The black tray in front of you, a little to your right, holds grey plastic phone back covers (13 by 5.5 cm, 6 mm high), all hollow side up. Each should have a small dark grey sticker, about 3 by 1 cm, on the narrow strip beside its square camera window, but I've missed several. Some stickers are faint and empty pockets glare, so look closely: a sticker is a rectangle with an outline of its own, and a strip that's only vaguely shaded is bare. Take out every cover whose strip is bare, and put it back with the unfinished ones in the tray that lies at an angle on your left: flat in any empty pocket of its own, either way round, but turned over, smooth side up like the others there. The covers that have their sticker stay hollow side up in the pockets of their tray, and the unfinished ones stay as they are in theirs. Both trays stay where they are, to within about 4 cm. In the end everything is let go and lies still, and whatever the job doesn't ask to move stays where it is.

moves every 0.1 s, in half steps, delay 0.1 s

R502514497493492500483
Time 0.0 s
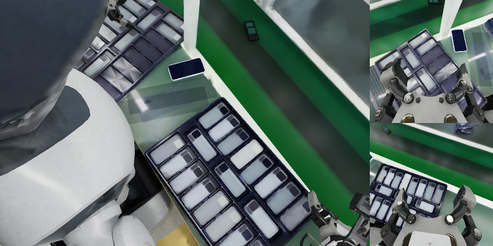C573 R599649245543562566584500445121e508652182 L452676413580557520523502403121e371660336

R503528495486482500483
R507542490479476499489e518446457
R509548487475472498500e521432449
R506556480471470500500
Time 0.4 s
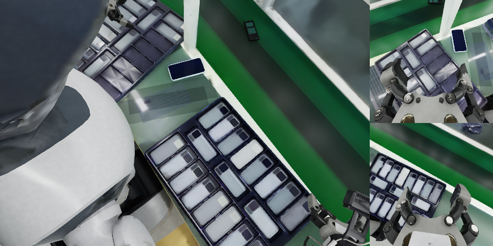C573 R600655245535567565591494458105e510647178 L452676413580557520523502403121e371660336

R508552481471472500500
R510546485475472498500e532436480
R510546485475472498500e534434484
R511550476469472499500
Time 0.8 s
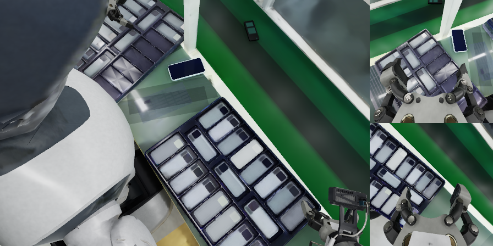C573 R600666243521579558597488481105e516635173 L452676413580557520523502403121e371660336

R512546482472472499500
R513544487476472496500
R511546472471476493500e538378494
R512532467478480497500e532394502
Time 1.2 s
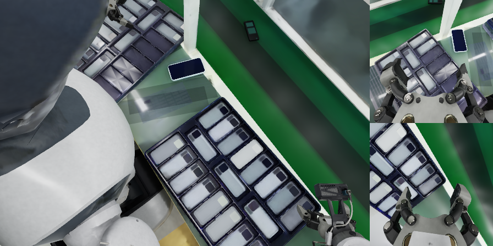C573 R601676244512587548599485502105e523622173 L452676413580557520523502403121e371660336

R512540463474478495500e537394517
R514528461479480499500e537388524
R515540455474474500500e546376547
R519548445466466497500e554378567
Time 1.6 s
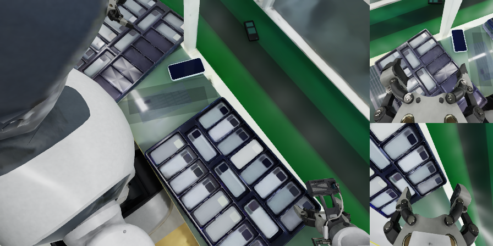C573 R600681245508590543598485513105e529611176 L452676413580557520523502403121e371660336

R524556437458460494500e558386583
R532556425452456493500e556402594
R536552419449454490500e552422596
R534528434461468491500e534442575
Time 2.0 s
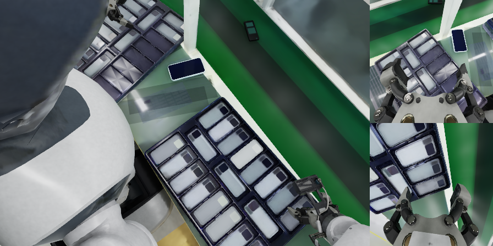C573 R599693243500596529593489535105e536602186 L452676413580557520523502403121e371660336

R521514471476480494500
R508522495484480499500
R502530497486482500500
R499518497491492499500e510488535
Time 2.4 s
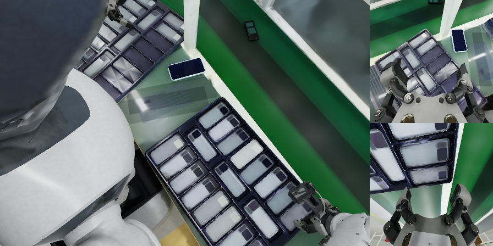C573 R603699236501599512585493552105e541596197 L452676413580557520523502403121e371660336

R498512499494494501500e509482534
R502508497491492499500
R506508499492492497500
R501512498493492500500
